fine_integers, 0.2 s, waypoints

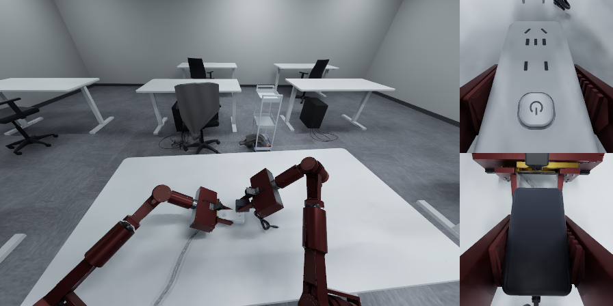R 592 -51 95, -2 70 -72, 100 3 0, 30. L 590 -2 18, 1 -85 -53, -100 -1 0, 50. Base. Camera 219 1 639, 80 -1 -60, 0 -100 1
59212,-5088,9535,-17381,-17910,-7044,2971,58984,-204,1811,16162,-15974,9034,5030,0,0,0

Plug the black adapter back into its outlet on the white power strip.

59029,-3929,8809,-17331,-17942,-7031,0,58742,-37,1254,16103,-16047,8954,836,-2,-4,-2
